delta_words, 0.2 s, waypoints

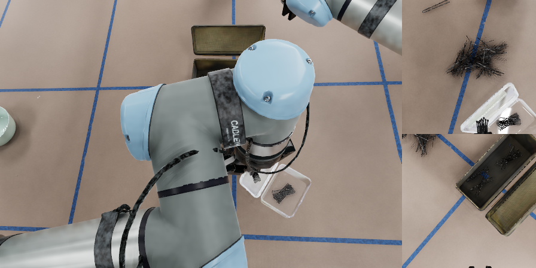R 149 524 514, 0 100 0, -60 0 80, 16. L 44 552 158, 0 100 0, 96 0 27, 11. Camera 706, -10 92 39, 99 10 0

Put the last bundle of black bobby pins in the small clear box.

R right 0 close 1 L right 71 down 73 near 19 cw 4 close 11
